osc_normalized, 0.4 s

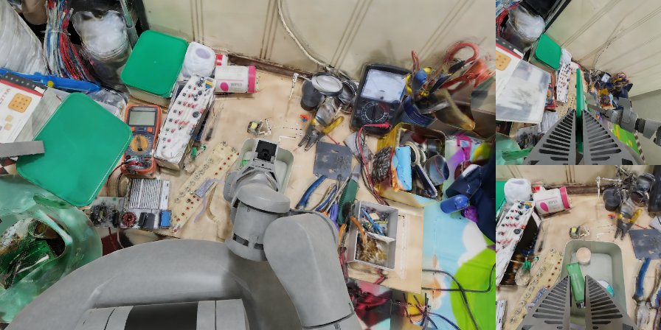R 498 -149 92, 48 -6 -88, -27 -96 -7, 24. L 488 217 291, 34 -77 -53, -23 -62 75, 9. Camera 249 -76 835, 34 -9 -94, -6 -100 7

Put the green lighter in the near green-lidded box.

[0.001, 0.002, -0.141, 0.001, -0.003, 0.002, 0.66, 0.000, 0.000, 0.000, 0.000, 0.000, 0.000, 1.00]
